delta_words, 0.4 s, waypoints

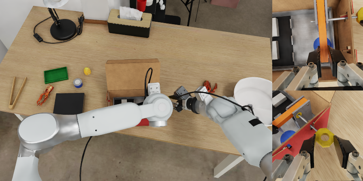R 142 971 489, -52 71 49, 69 1 72, 31. L 65 972 439, -1 93 37, 100 0 4, 12. Camera 1049, 0 88 48, 100 0 0

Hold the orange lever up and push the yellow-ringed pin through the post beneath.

R left 2 up 1 tipaway 0 open 13 L down 4 tipaway 3 close 12
